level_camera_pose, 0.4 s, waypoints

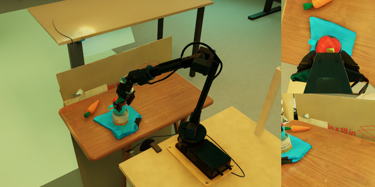R -65 712 849, -24 95 22, 66 -1 75, 52. Camera 818, 0 61 79, 100 0 0
R484678462476595522566499575052

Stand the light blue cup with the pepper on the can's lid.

R484678463476595522567499575056
